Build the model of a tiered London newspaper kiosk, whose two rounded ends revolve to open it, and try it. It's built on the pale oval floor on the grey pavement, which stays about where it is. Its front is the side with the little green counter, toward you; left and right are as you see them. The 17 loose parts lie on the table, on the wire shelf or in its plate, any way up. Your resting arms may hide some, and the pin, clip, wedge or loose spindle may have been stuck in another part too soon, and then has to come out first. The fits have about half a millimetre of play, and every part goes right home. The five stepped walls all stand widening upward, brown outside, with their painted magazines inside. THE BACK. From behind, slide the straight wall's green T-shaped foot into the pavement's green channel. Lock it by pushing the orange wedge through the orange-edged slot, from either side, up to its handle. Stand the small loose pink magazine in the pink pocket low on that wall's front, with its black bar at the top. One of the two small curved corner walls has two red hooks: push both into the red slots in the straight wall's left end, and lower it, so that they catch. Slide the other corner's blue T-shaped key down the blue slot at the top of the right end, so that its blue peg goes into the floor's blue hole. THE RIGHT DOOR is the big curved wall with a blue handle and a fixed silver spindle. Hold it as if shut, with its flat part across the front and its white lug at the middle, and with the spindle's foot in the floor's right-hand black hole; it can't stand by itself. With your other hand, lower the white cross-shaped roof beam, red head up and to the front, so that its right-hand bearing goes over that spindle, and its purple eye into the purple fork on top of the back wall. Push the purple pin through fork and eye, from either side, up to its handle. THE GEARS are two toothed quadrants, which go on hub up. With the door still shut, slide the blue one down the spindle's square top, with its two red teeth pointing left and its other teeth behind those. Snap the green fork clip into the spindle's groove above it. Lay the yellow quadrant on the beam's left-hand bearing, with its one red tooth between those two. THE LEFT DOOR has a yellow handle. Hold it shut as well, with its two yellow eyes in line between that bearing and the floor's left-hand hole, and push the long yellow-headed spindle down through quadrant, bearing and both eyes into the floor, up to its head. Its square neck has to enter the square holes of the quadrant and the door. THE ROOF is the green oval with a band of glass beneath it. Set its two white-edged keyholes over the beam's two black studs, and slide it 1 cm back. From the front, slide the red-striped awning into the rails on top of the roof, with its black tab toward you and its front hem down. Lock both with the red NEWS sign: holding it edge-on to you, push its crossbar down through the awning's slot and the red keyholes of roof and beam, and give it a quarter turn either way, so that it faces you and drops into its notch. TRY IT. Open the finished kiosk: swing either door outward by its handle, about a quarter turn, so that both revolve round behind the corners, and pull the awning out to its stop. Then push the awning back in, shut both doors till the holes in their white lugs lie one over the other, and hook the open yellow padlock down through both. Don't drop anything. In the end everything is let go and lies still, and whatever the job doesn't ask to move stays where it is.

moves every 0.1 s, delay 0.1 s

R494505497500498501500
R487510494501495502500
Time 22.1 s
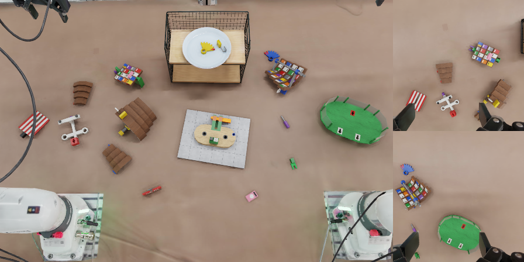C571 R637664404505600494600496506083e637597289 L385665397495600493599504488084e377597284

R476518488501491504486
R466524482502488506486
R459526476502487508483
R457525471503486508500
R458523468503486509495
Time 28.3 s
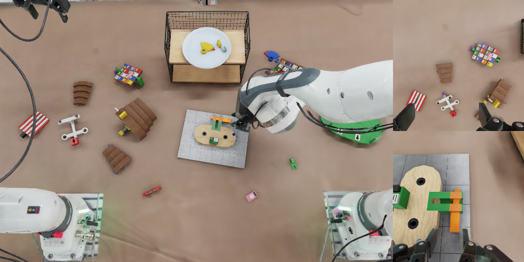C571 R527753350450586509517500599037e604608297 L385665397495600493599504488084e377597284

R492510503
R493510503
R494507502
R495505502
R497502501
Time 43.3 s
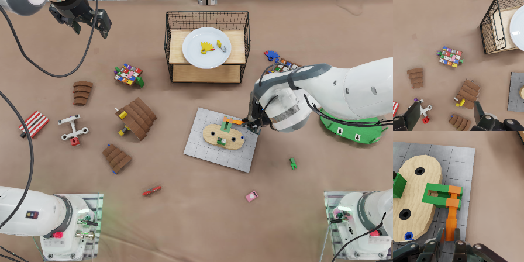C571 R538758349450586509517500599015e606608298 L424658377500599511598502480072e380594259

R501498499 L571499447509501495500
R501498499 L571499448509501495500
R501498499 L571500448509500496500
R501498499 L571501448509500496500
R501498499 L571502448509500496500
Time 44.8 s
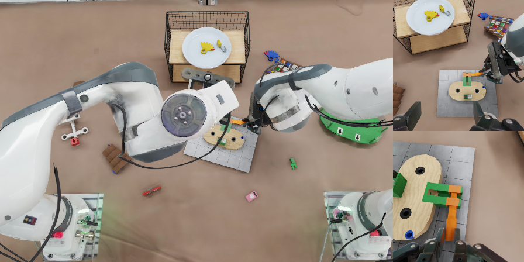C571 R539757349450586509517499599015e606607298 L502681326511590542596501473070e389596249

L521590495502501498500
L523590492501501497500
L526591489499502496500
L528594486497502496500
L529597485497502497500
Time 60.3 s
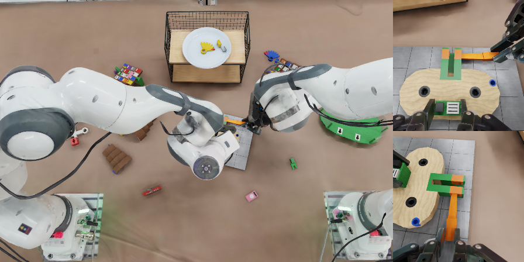C571 R538758348450586509517500599015e606608298 L512753330512585551597500477035e415619304

L481503495497489501490
L482503494497489501490
L482503493497489501490
L483503493497489501490
R502502501 L483503492497489501490
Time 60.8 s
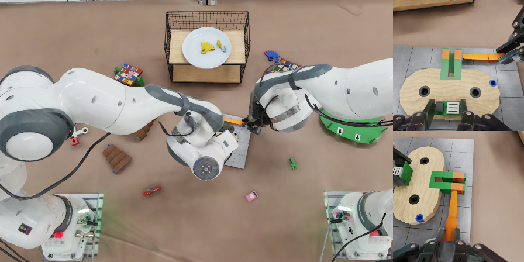C571 R538757348449586509516499599015e606607298 L510753331510585551598500481035e414618304

R502503500 L483502491497489501490
R502503501 L484502491497489501490
R501502501 L485502490497490501490
R501502502 L487502490497491501490
R501502502 L488502490497492501490
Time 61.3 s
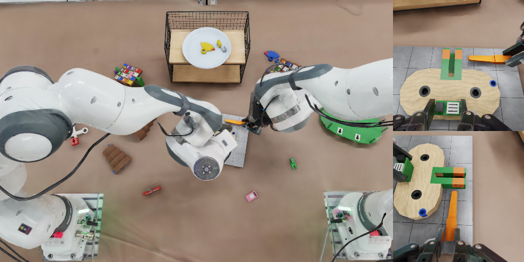C571 R538757348450586509516500599015e606607298 L508753331508585552599500485035e414618303

R501502502 L488502490497492501490
R500502502 L488502490497492501490
R500502502 L488502490497492501490
R500502502 L489502490497492501490
R500502502 L489502490497493501490
R500502501 L489502490497493501490
R500502501 L489502490497493501490
R500502501 L489502490497493501490
R499502501 L489502490497493501490
R499502501 L489502490497493501490
R499502500 L489502490497493501490
R499502500 L489502490497493501490
L489502490497493501490
L489502490497493501490
L489502490497493501490
L489502490497493501490
R498500501 L489502490497493501490
R498499502 L489502490497493501490
R499500501 L489502490497493501490
R499500501 L489502490497493501490
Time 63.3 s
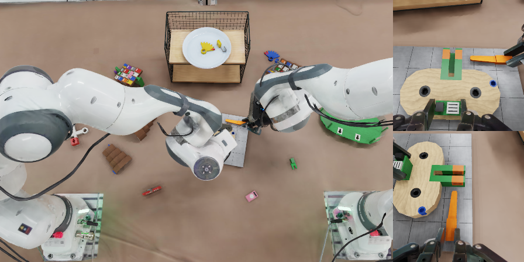C571 R538757349450586509517499599015e606608298 L508753331508585552599500485035e414618303

L489502490497493501490
L489502490497493501490
R500502500 L492502492497495501490
R500503500 L495501495498496500490
R500504500 L497501497499498500490
R500505501 L500500500500500500490
R500504501
R500504501
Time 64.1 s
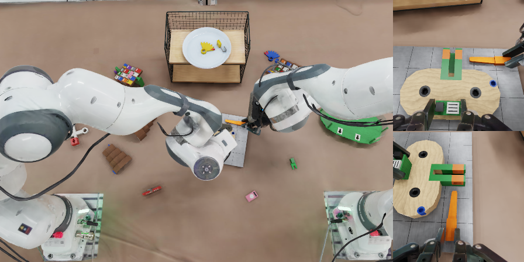C571 R538759348450586508517500599015e606608299 L508753331508585552599500485035e414618303

R500502501
hold
hold
hold
hold
hold
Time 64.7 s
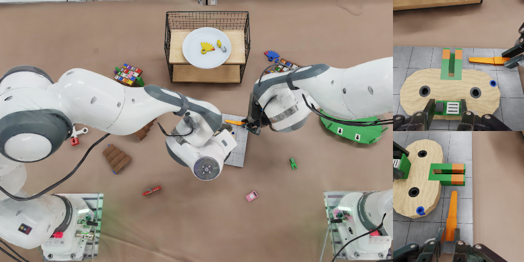C571 R538759348450586509516500599015e605608299 L508753331508585552599500485035e414618303

hold
hold
hold
hold
hold
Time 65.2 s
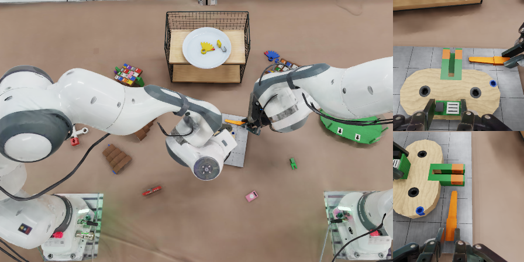C571 R538759349450586509517499599015e605609299 L508753331508585552599500485035e414618303

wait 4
R501501500500500500520 L500500500500500500524
R501501500500500500520 L500500500500500500524
R501501500500500500520 L500500500500500500524
R500500500500500500511 L501500499500500500519
R498497500 L505497496500501499506
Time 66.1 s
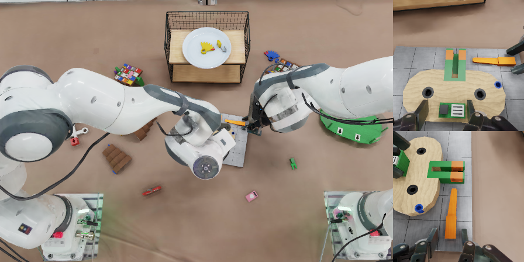C571 R539760349450586509517499599035e605609300 L506754333506585552599501486059e414618303

R498497500 L508496494
R498497500 L508496494
R498497500 L507496496
R499498499 L505496499
R499498499 L503496501
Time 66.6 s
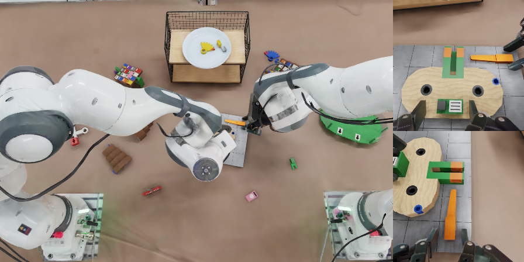C571 R539760349450586509517499599035e605609300 L507754331507585552599501485059e414618303

R499498499 L502498502
R500498499
R500498499
hold
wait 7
L500501499
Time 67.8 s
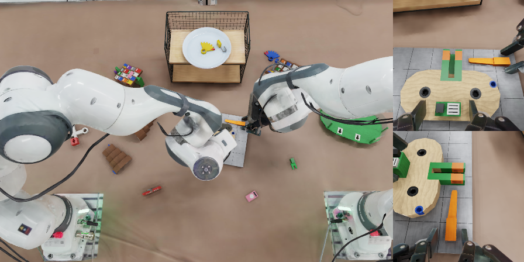C571 R538760349450586509516499599035e605609299 L508753331508585552599500485059e414618303

L500501498
L500501498
L500501499
L500501499
L500501499
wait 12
R502497500 L500497498
R503494500 L499494496
R507488499 L498486492
R510482498 L496480489
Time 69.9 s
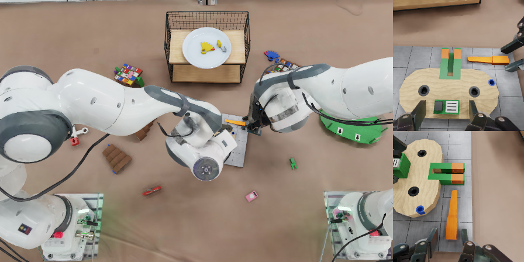C571 R539758348450586510518499598035e607607297 L509752330509585551599499485059e414617302

R517471497 L492467484500499501500
R523462496 L488455482501499501500
R529456496497503499500 L476450494500493500500
R533454495495507499500 L465449508498487499500
R537457495491512497500 L455458525497484498494
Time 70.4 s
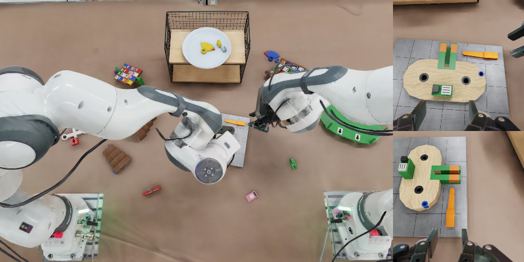C571 R546747349453587510522500598035e615601289 L508742324507588547600496493059e409612298

R540461496489516496500 L451468535496483497494
R542464497487519495500 L450477539495484497493
R542466499487521494500 L452483537495485498500
R542467500487522494500 L455485535496487498495
R542467501488523493500 L457485533497488498500
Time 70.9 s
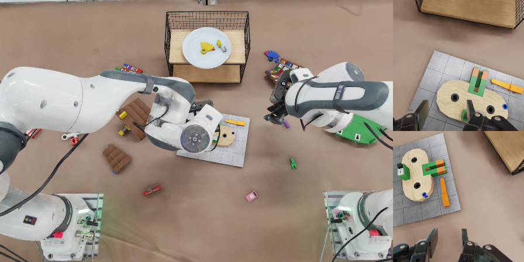C571 R559734349461592509544511589035e627595275 L494735337501591541598492515052e400605293

R542466502489523493500 L458485533497489499500
R542466503490523492500 L457485534498489499500
R542466503491523492500 L457485536498489499500
R541466503491523491500 L457487536499489499500
R541466504492524491500 L457488536499489499500
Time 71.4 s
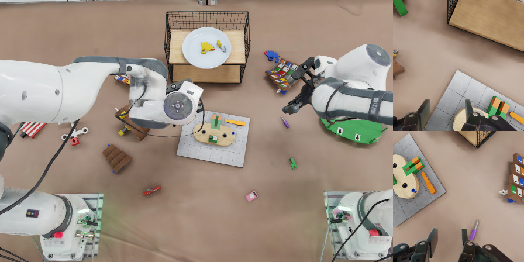C571 R574723350472596506571517568035e636594261 L480734350497594533594491533048e394602292

R541465505493524490500 L458490536498488499500
R540464507494524490500 L458491536498488499500
R539463508494524490500 L459492536498488499500
R539461510495524490500 L460493537499489499500
R539461511495524490500 L462493537499489500500
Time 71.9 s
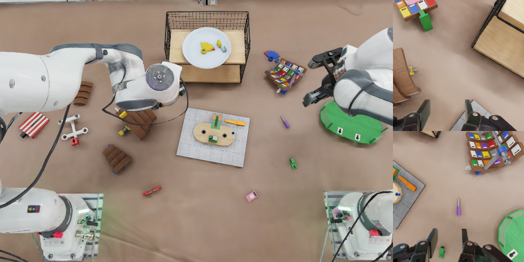C571 R590712350484599503591513539035e638595247 L465734363493596527586492550048e390601292

R540461511496525489500 L464494538498488500500
R540461511496525489500 L466496538498488500500
R534466511497520490500 L466501538497487500500
R527471510498516492500 L467506537496487501500
R517479509498509494500 L470513535494485500500
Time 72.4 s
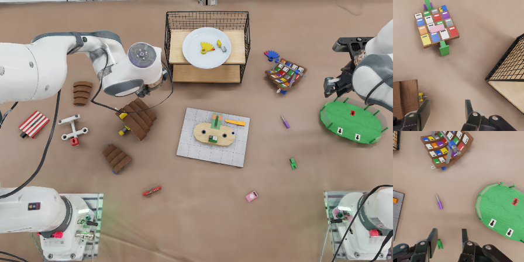C571 R604700352496600501600504506035e635597240 L448734378488596524575493566048e386603296

R510486508499504496500 L473518534494484500500
R506490508499501497500 L476522533494482500500
R505492508 L478525531494481500500
R504492507 L483523526495483501500
R504492508 L488519522496486501500
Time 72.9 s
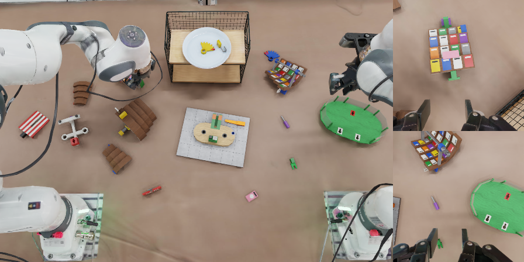C571 R606698352498600501600502501035e634598239 L438741388484598515561497580048e383607304

R503493507 L495511514497491501500
R501495506 L500504509498495501500
R500499504 L502498505499497502500
R499502503 L502496503
R499504502 L502495502
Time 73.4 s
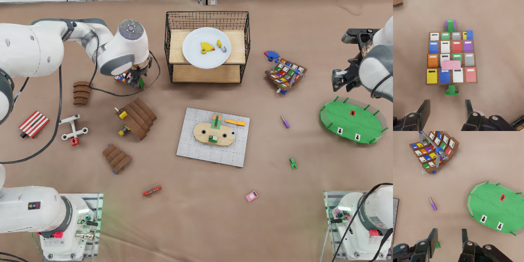C571 R607695353500600501600500502035e634597239 L435746392484598511553500585048e382611311

R499504502 L502496502
R499503502 L501497502
R499501502 L500498501
hold
hold
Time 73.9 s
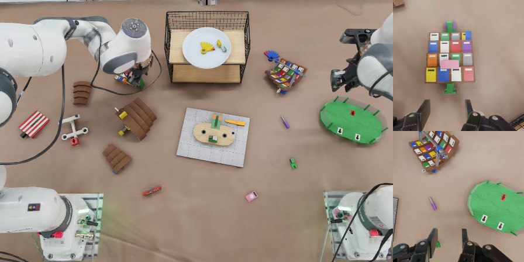C571 R607697354500600499600500502035e634597241 L436745392482598510552501585048e384611311

hold
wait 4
L499503500
L498506500
L497512501501501500500
L496517502
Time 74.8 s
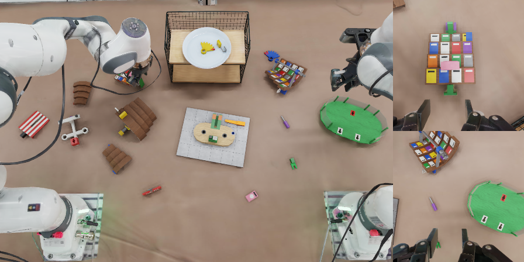C571 R607696354500600500600500502035e634597241 L435745393482598510552501586048e384612311

L497521502
L499523503
L500522504503501500500
L500521505503502500500
L500520506503502500500
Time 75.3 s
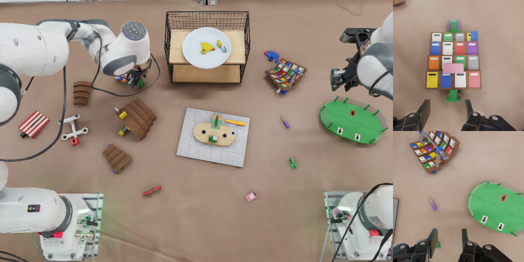C571 R607696354500600500600500502035e634597241 L433750392481598509551502586048e384613313

L500520506503502499500
L500519507503502499500
L500520508503502499500
L500520507503502500500
L501520508503502500500
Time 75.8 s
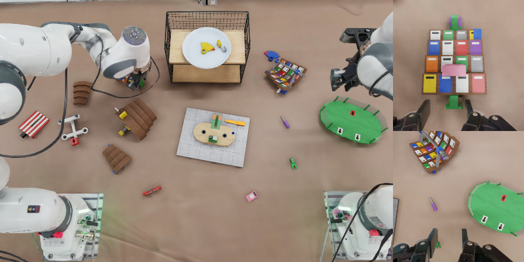C571 R607696354500600500600500502035e634597241 L432755392481598509550502586048e385615315

L502519508503503499500
L503517509503503499500
L503515509503503499500
L503512508503502499500
L504509508503502499500
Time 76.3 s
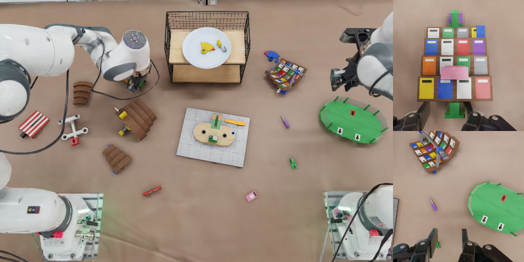C571 R607696354500600500600500502035e634597241 L431759392481598509551502586048e385617317

L504507508503502499500
L504506508503502500500
L504506507503502500500
L503507507503502500500
L503507505
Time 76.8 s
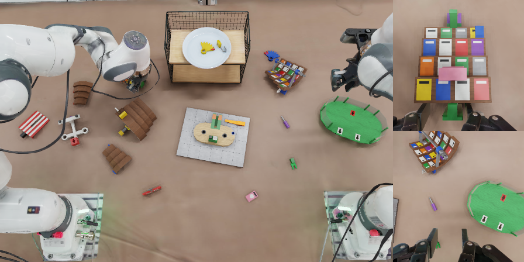C571 R607696354500600500600500502035e634597241 L432760393480597511551501586048e385618318

L502505504
L501503502
hold
hold
L500498500
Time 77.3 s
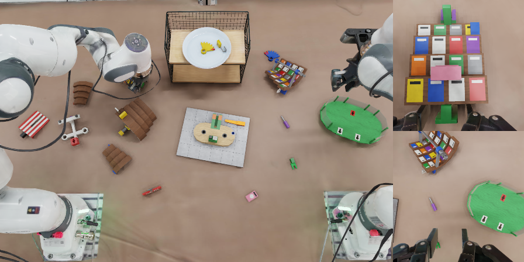C571 R607696354500600500600500502035e634597240 L432762394481598512552500585048e385620319

L499498500
L499498499
L499498499
L499498499
L499498499
L499498499
L499498499
L499498499
L499498499
L499498499
L499498499
L499498499
L499498499
L499498499
L499499499
L499499498
L499500498
L499500498
L499500498
L499501497
L499501497
L499501497
L499500498
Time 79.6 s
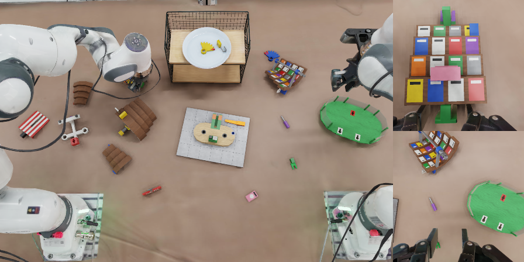C571 R607696354500600500600500502035e634597240 L432761394481597512552500585048e385619319

hold
hold
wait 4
L500500500499500500460
L500500500499500499460
L500500500499500499460
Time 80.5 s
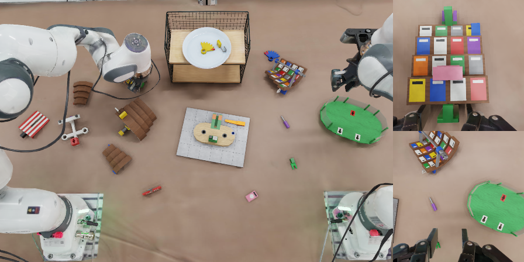C571 R607696354500600500600500502035e634597240 L432761394481597512552500585040e385619319

L500500500499500499468
L500500500499500499478
L500500500499500500478
L500500500499500499478
hold
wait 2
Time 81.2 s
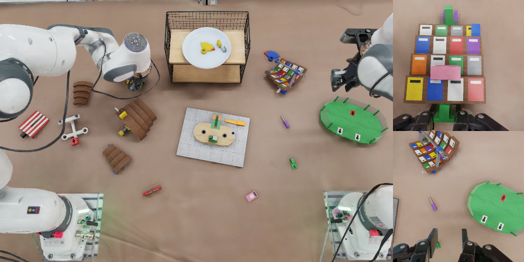C571 R607696354500600500600500502035e634597240 L432761394481597512551500586022e385619319

L502501499
L502501499
L502501500
L502501500
L502501500
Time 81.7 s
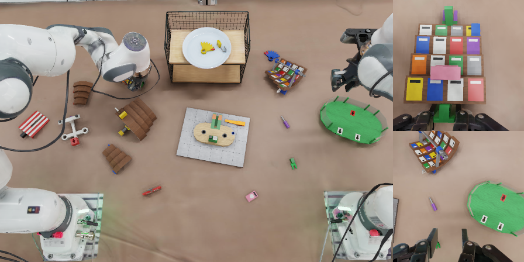C571 R607696354500600500600500502035e634597240 L432761394481598511552500586022e385619319

L502501500
hold
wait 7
L500494501
L500487501
L500467500501501500490
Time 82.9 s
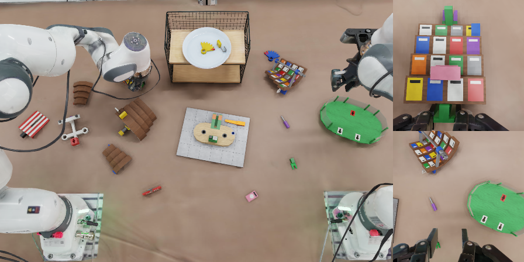C571 R607696354500600500600500502035e634597240 L432761394482598511552500585022e385618318

L500447500501502501490
L500433498503506502490
L499427495504510502490
L499430489505514502490
L498436485505516502490
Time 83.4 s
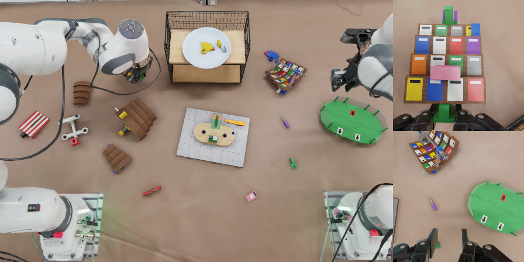C571 R607696354500600500600500502035e634597240 L436745396486598513558498582022e384612311

L497441483505516502490
L498443483506517502490
L500443484507518501490
L502443484508519501490
L505444483509521501490
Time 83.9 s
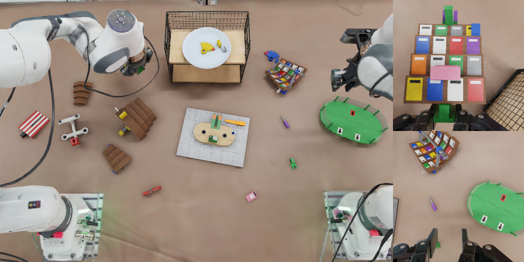C571 R607696354500600500600500502035e634597240 L439723391491597521577493564022e384601293

L507446481510523501490
L512451476512526502490
L515456473513528502490
L520465468515530503490
L524472464516531504490
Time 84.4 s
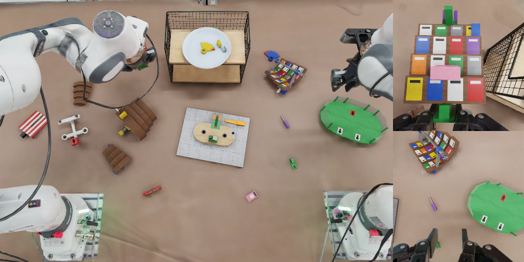C571 R607696354500600500600500502035e634597240 L446709385500595532592488537022e386596276

L528479461518531505490
L530483460518531505490
L531485460519531506490
L530486462520531507490
R486500496501495506500 L530487463521531508490
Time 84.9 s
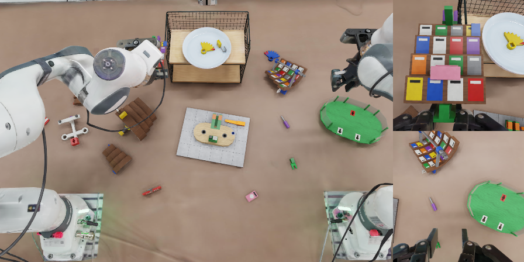C571 R607696354500600500600500502035e635597241 L461705369513587548599491490022e389595260

R472500492501490512500 L531488464522531509490
R449499484502482522500 L531490464523530510490
R434500476503477529500 L530491466524529511490
R425499472506474533500 L528493468526527512490
R423499469509473534500 L527494469527526512490
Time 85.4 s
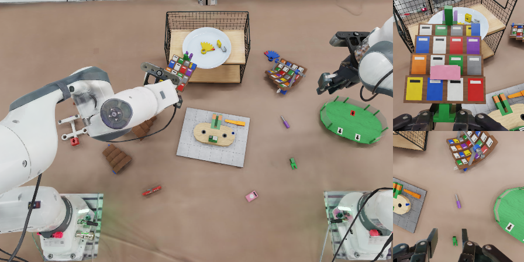C571 R591696350477597499595522520035e639597241 L474706356526578558588506453022e394597249

R424498468513474535500 L526497470531526514490
R425497467515475535500 L526498471535527516490
R426496467517477535500 L524500473541529519490
R426495468519478535500 L523501476546530522490
R426495470521480534500 L517499484544526520490
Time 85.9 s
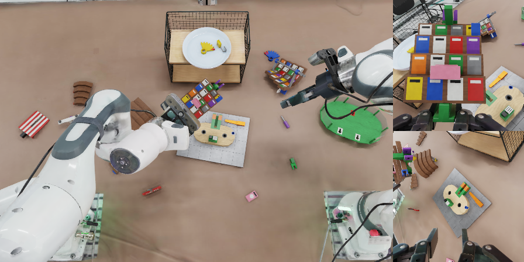C571 R556695338432573497559557557035e650596247 L489710340541561568557541429022e413615225

R426497473523482534500 L513495491539521517490
R439500480520486528500 L509488499528513510490
R451501486517490522500 L507484501518508504490
R469501495511494514500 L506482500509504499490
R483496502506497508500 L506484497504503497490e496506494
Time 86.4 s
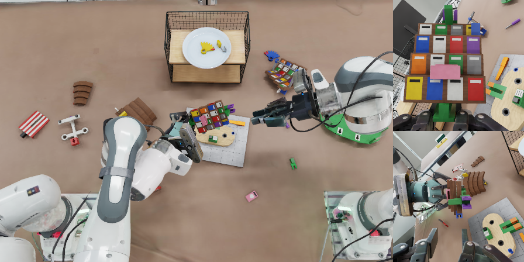C571 R535695328412547496527558577035e651595258 L491713339543546578535570438022e426645204

R491491506504499505500 L506486495501502496490e495498497
R494489506503500504500 L505488494500502497490
R496489504502500504500 L503492494
R496491503502500503500 L502493495
R498493502502500503500 L500496496
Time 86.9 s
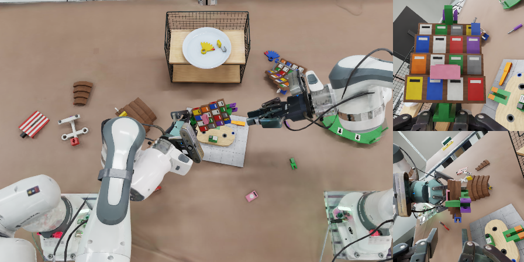C571 R532695329410544495524556579035e648594261 L493709338546543578536571440022e426647203

R499495501 L499499497
R500497500 L498501498
hold
hold
hold
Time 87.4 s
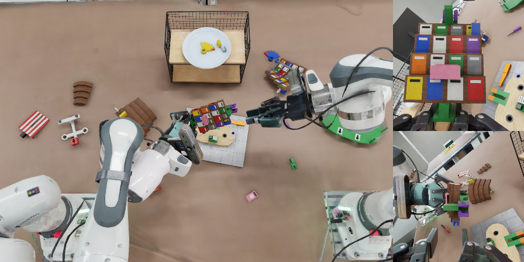C571 R531694329410543496523556580035e648594261 L492709338546543578536571439022e425647202

hold
hold
hold
hold
hold
